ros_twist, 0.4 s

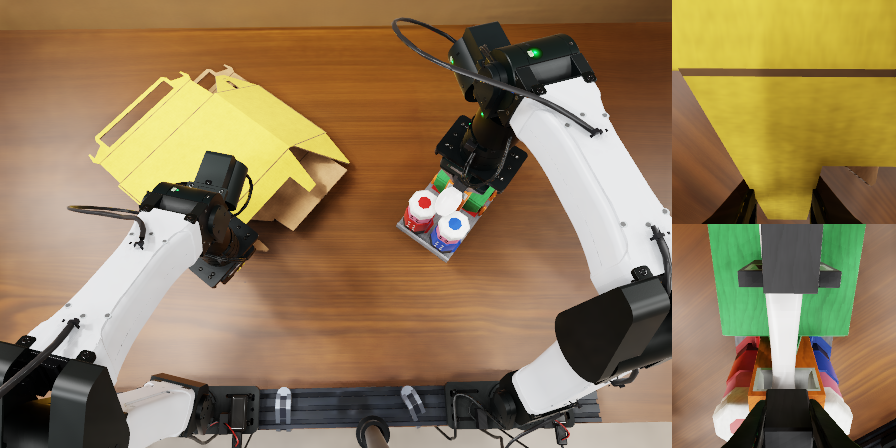R 320 -167 189, -3 -3 -100, -64 -77 5, 20. L 230 194 73, 0 1 -100, 76 -65 0, 26. Camera 61 29 791, 31 -1 -95, -2 -100 0

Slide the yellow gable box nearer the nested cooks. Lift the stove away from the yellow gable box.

right_twist: {linear: {x: 0.008, y: -0.113, z: 0.001}, angular: {x: -0.01, y: -0.02, z: -0.72}}
right_gripper: {position: 0.009}
left_twist: {linear: {x: -0.018, y: 0.006, z: -0.003}, angular: {x: 0.01, y: -0.01, z: -0.62}}
left_gripper: {position: 0.013}
